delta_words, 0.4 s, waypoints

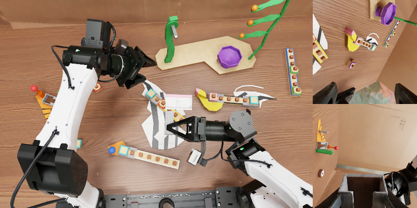R 39 645 162, -100 1 7, -2 -98 -17, 38. L -28 632 340, 74 64 20, 53 -74 42, 61. Camera 888, 0 94 34, 100 0 0

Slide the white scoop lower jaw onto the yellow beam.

R right 0 close 38 L left 3 down 102 away 26 tipnear 17 ccw 6 tipleft 22 open 1
